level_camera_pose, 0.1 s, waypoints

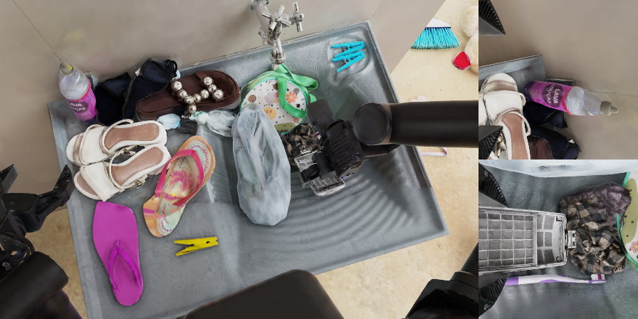R 210 1064 247, 0 100 -5, 94 2 33, 80. L -403 861 226, 1 58 82, 100 -1 -1, 103. Camera 1010, 0 96 27, 100 0 0
R552766312500600495594502533080 L399715307501558582600499499103

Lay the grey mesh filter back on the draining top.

R553761309500600495594502533050
